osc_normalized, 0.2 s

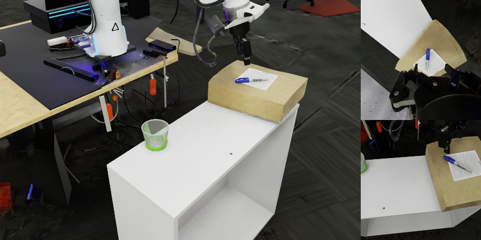R 472 266 180, 14 17 -98, -79 61 0, 88. Camera 1154 -742 726, -59 58 -56, 71 71 0

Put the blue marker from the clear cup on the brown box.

[0.000, -0.004, 0.000, 0.000, 0.000, 0.000, -0.99]
